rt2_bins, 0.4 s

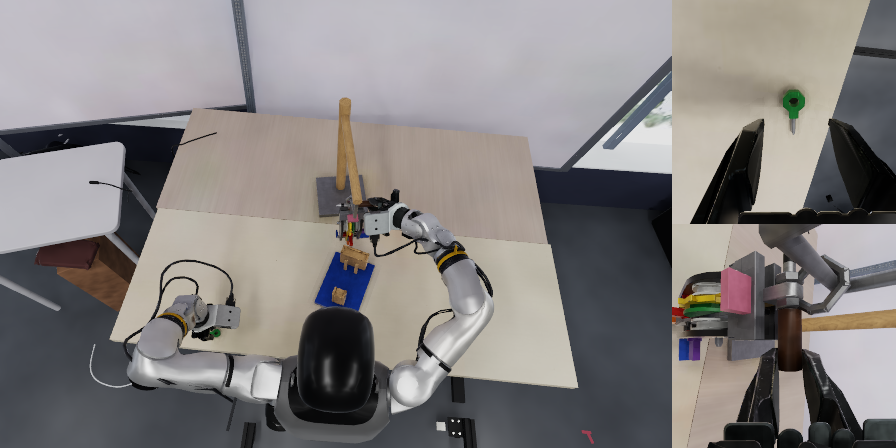R 424 -63 231, 62 59 -51, 58 9 81, 16. L 137 313 52, 1 -4 -100, -100 -10 0, 44. Camera -91 8 1041, 49 1 -87, 7 -100 2

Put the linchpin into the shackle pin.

0 128 128 128 128 128 128 255 128 128 109 131 128 131 117
